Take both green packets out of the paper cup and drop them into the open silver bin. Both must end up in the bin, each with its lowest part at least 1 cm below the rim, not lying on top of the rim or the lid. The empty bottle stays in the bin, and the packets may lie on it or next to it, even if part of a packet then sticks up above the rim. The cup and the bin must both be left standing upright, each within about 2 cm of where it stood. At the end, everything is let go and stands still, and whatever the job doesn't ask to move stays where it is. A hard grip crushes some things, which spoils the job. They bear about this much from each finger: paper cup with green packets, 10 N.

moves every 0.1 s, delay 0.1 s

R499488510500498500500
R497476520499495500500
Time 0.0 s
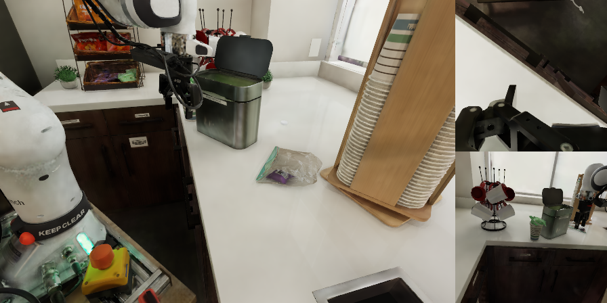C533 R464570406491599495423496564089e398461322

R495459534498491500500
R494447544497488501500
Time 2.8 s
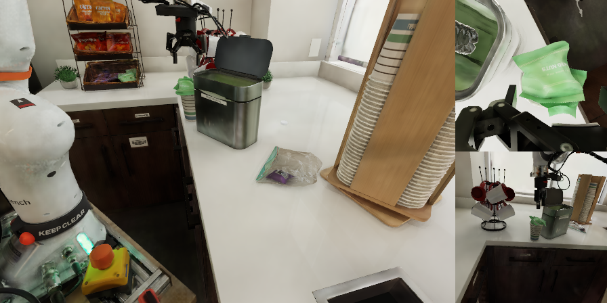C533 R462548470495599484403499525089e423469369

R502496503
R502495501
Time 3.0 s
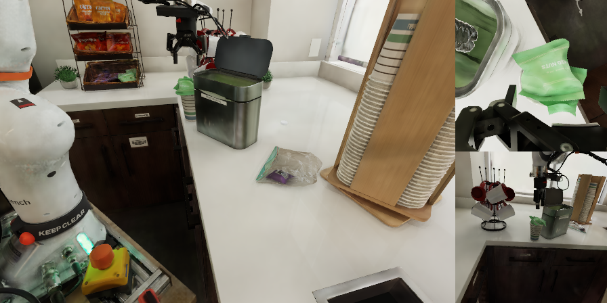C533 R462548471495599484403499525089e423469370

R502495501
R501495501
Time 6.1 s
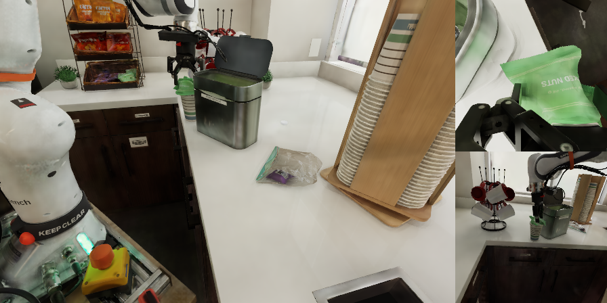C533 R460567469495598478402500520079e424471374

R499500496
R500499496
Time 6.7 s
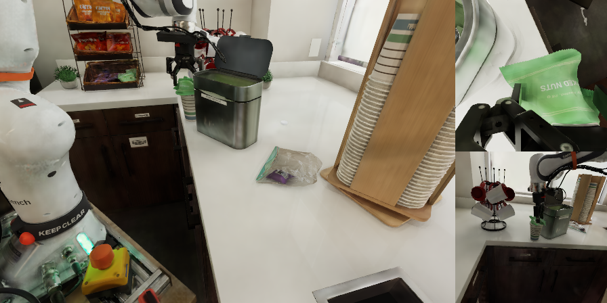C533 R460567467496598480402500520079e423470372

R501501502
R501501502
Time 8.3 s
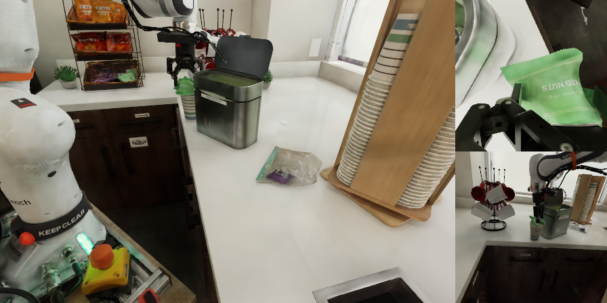C533 R460568468496598480402500521079e423470372

hold
hold
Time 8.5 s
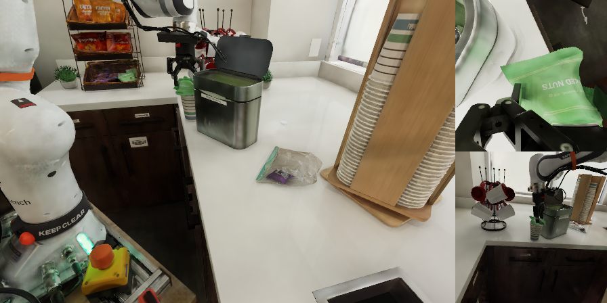C533 R460568468496598480402500521079e423470372

hold
R499500499499500501460
R499499499499500501460
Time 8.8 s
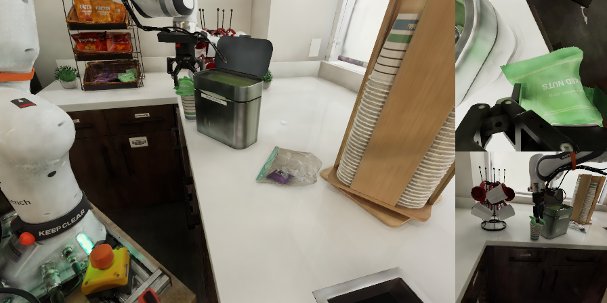C533 R460568468496598480402500521077e424470372

R499499499499500501460
R499499499499500501460
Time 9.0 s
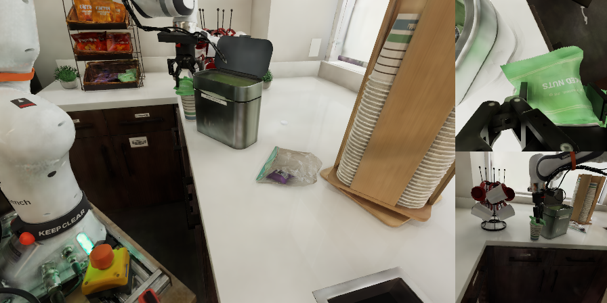C533 R460568468496598480402500521057e424470372

R499499498499500501460
R498501498499500501460
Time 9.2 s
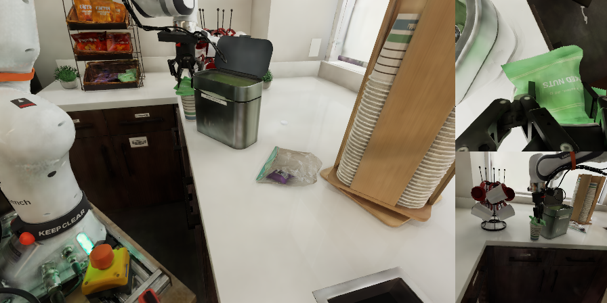C533 R460567468496598480402500521051e424470372

R498501498500500501460
R499501499500500501460
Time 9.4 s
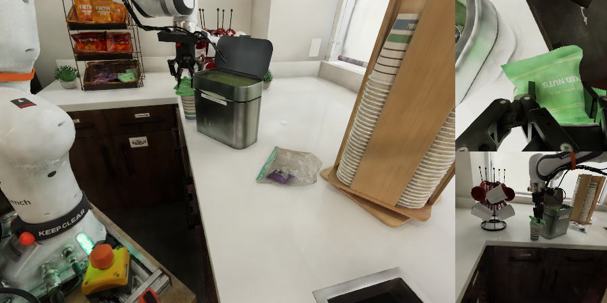C533 R460567468496598480402500521051e424470372

R499500499
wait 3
R499489500
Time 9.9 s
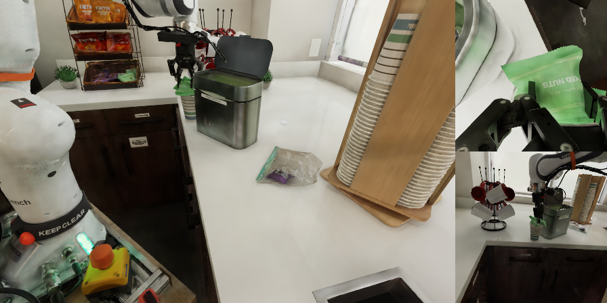C533 R460567468495598479402499521051e424470372

R499479501
R498460502501502499490
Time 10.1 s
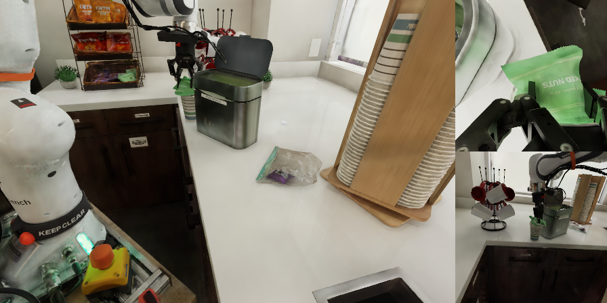C533 R460566468495598479402499521051e424470372

R497445504502504499490
R496432504505508498490
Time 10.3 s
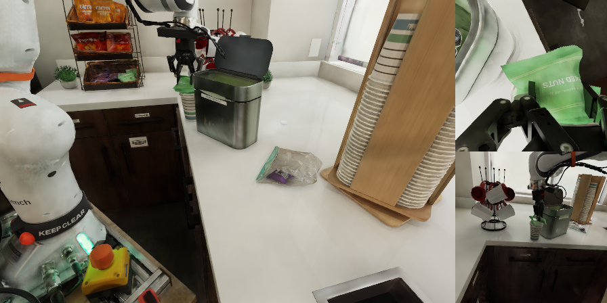C533 R460558469494598480403499523051e423470371

R496425503507513497490
R509431492507516496490
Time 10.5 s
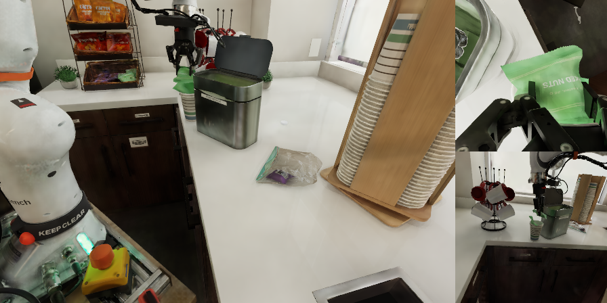C533 R459547470494598483404499529051e422468369

R522440481507517496490
R534465473506516496490
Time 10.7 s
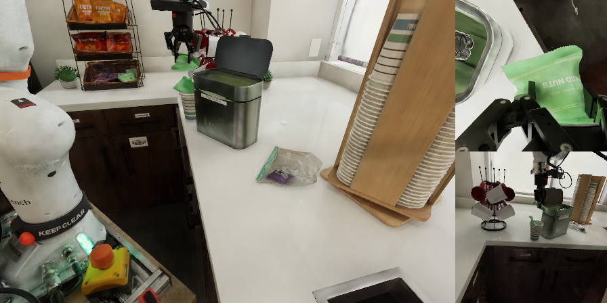C533 R461540468495599486406500534051e421467366

R539485468506515497490
R538501467505514498490
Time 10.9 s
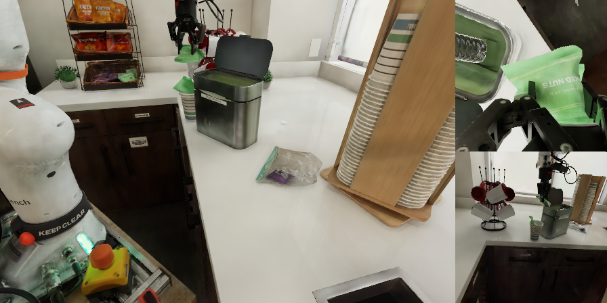C533 R469535463495599490409500542051e421465362

R536509468506513497490
R535512470506512496490
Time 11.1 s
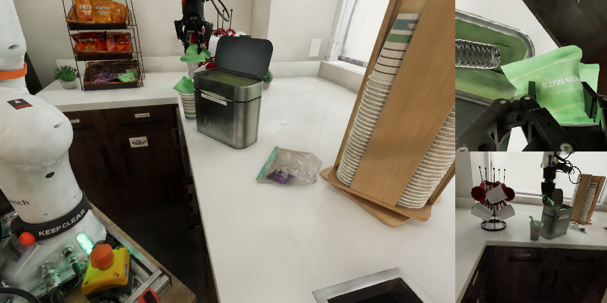C533 R474536460494599491411499546051e421465360

R531511472506512495490
R522507478506509496490
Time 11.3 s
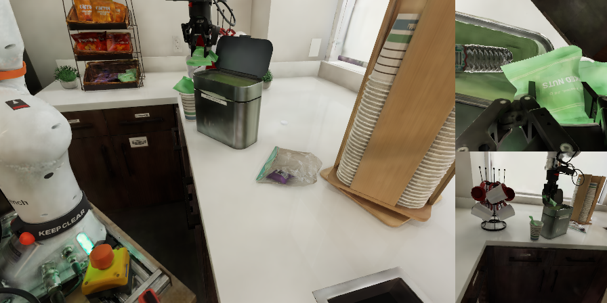C533 R479538456495600492414500551051e421464358

R518505481506508496490
R515503484505507496490
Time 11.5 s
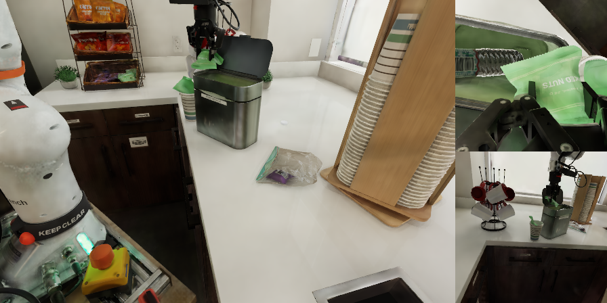C533 R482539453496600494416500554051e421464356

R514503485505506496490
R513503487505506496490
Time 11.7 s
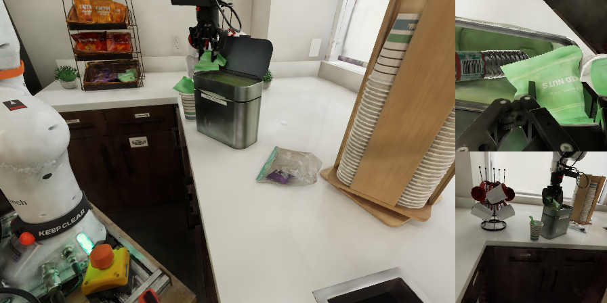C533 R485539451496600495417500556051e420463355

R512503488504505497490
R510502490504504497490
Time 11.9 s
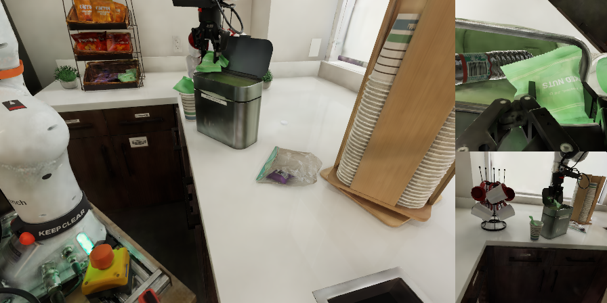C533 R486540449497600496419500558051e420463354

R509502491504504497490
R508501492504504497490
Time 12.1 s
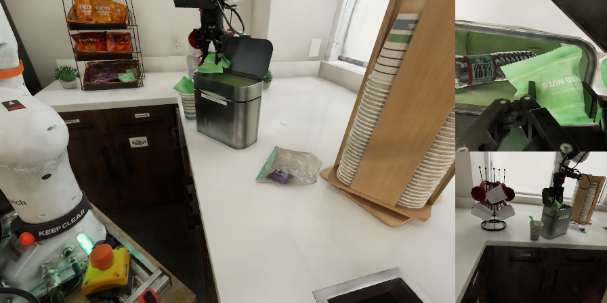C533 R488540448497600496419500559051e420463353

R508501492504504497490
R507501493504504497490
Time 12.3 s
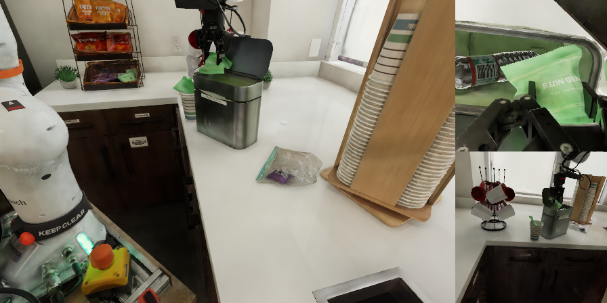C533 R489541448497600497420500560050e420463353

R505500494503503497490
R503500496503502497490
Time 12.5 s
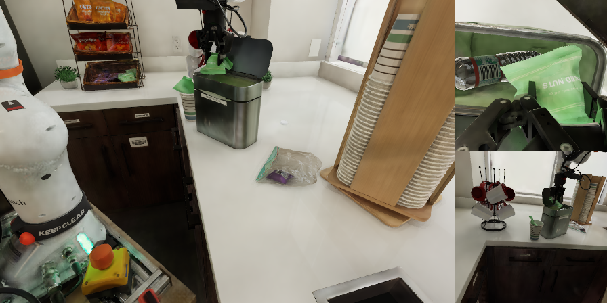C533 R490541447497600497421500561050e420463353

R502499497503502497490
R502499498503502497490
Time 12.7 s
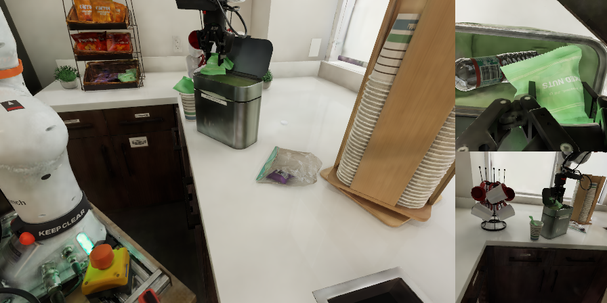C533 R490541447498600497421500561050e420463352

R502499498503502497490
R502499498503501497490
R501499497502501498490
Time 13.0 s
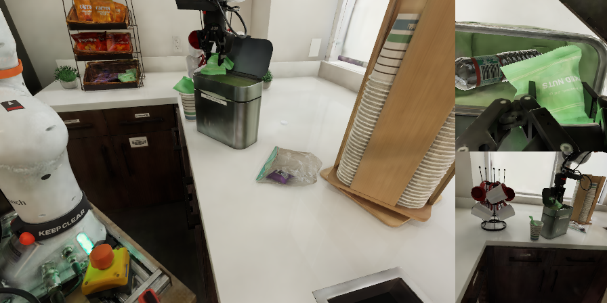C533 R490541447499600499421500562050e419462352

R500499496
R500500498
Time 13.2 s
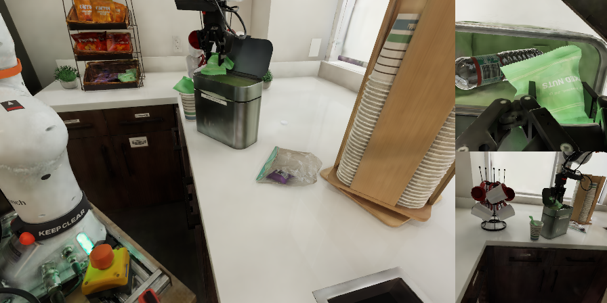C533 R490541446499600500421500562050e419462351

hold
hold
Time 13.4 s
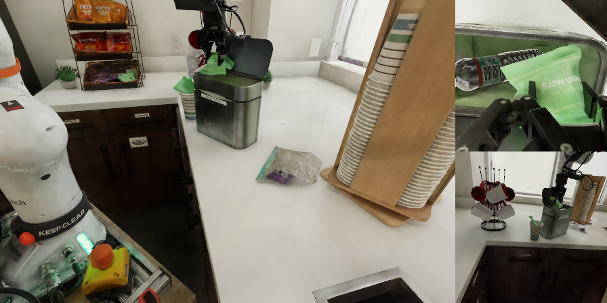C533 R490541446500600500422500562050e418462350

hold
hold
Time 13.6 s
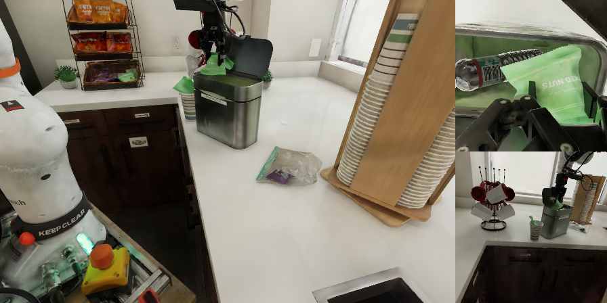C533 R490541446500600500422500562050e418462350

hold
hold
hold
R502500501
R502500501
R502500500
R502500501
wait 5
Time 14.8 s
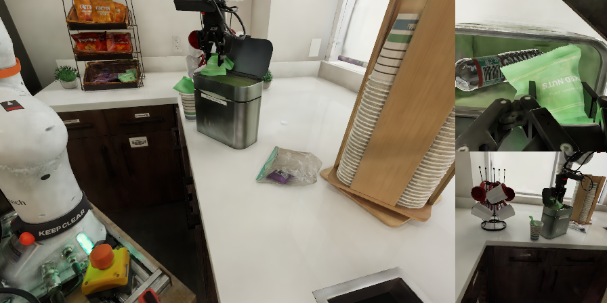C533 R490541446500600500422500562050e418462350

hold
hold
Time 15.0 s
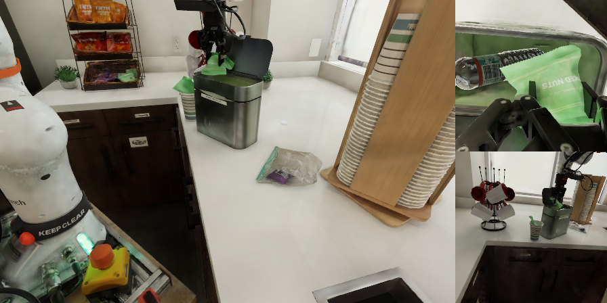C533 R490541446500600500422500562050e418462351

hold
hold
R499500499500500500539
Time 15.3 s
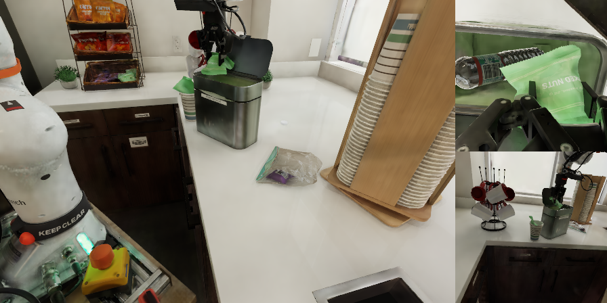C533 R490541447500600500422500562050e418462351

R499500499500500500539
R498500500500500500539
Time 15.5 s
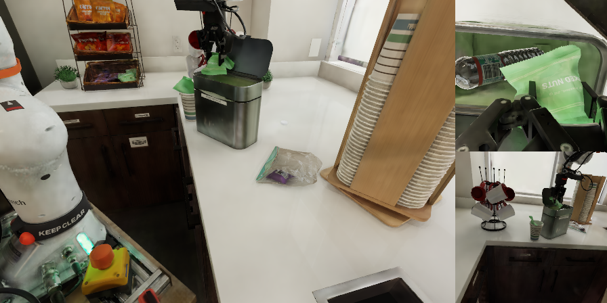C533 R490541447500600500422500562062e418462351

R498500501500500500531
R491500509499507498522
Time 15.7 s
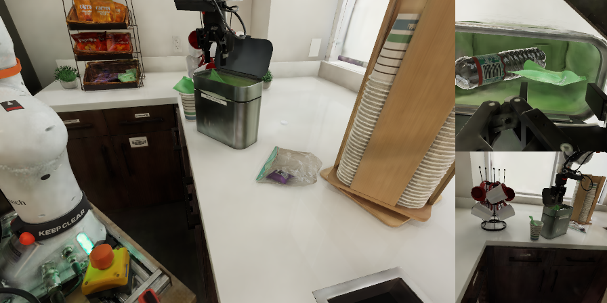C533 R490541447500600500422500562075e418462351

R486499518498513496513
R479499527496519495500
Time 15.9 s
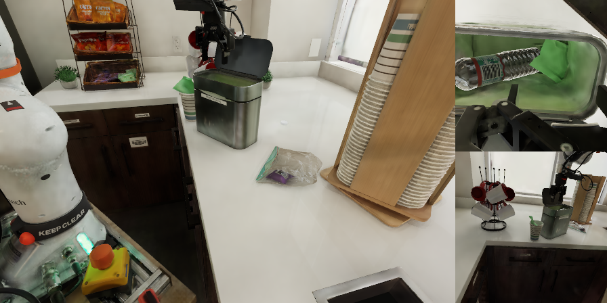C533 R488541449502600499427502568089e418462351

R476500533496522494500
R474502535495523495500
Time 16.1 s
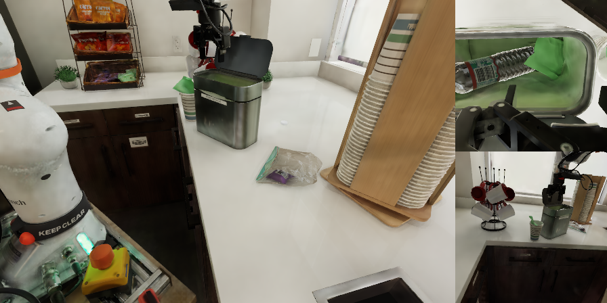C533 R486540453505600498433505574089e418462353

R475503535494524495500
R476504534493524496500
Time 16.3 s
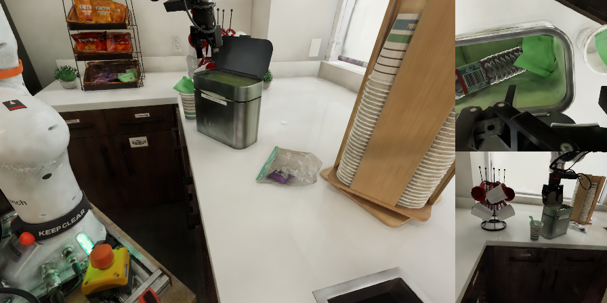C533 R481541458507600495443509582089e419463356

R477504534492525496500
R478505534492525496500
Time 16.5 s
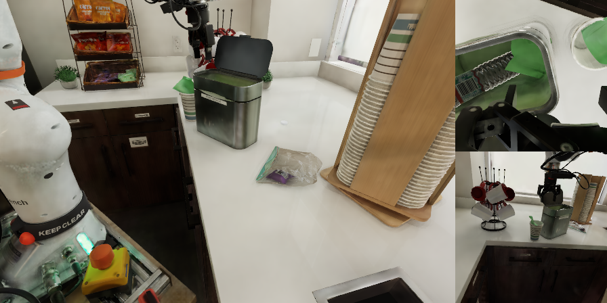C533 R477541463509599490454513588089e420465361

R478506535492525496500
R478508536492525497500
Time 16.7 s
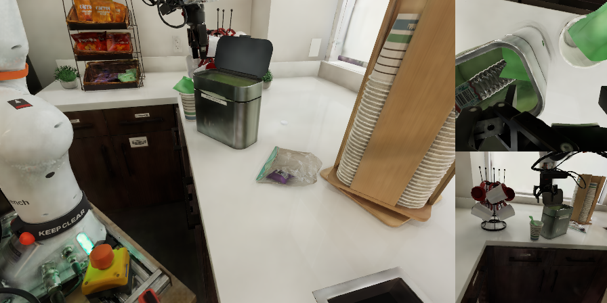C533 R474542467509599486466517593089e422467366

R477509536492525497500
R479509534492523498500
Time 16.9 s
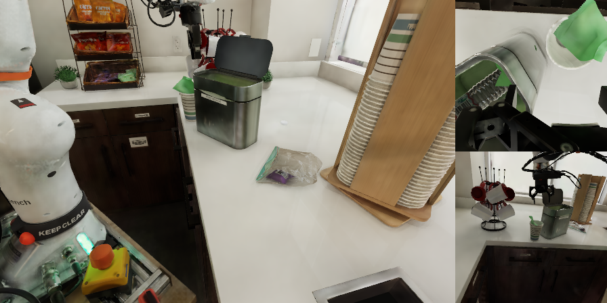C533 R470544472509598481479520596089e423470373

R481508531492520498500
R484506527493517499500
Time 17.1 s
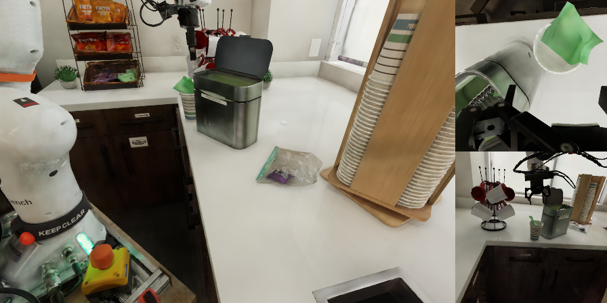C533 R467546476507597477491524597089e425474379

R486505523494514499500
R488503519495511499500
